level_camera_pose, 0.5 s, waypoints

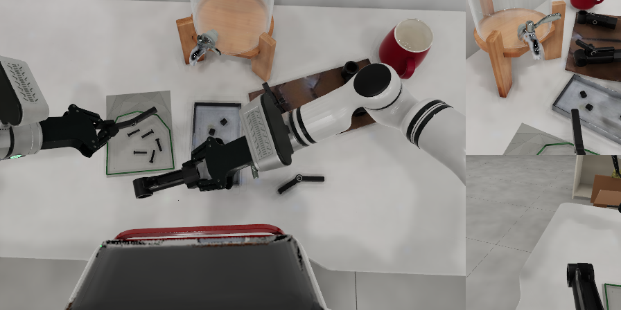R -67 681 175, -79 58 -18, -25 -3 97, 30. L -212 662 251, 57 74 34, 51 1 -86, 9. Camera 796, 0 96 29, 100 0 0
R483670294421558482475497597030 L447666313557574534551501414009

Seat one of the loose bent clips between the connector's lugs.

R483670294421558482475497597000 L450659298565572523531502405000
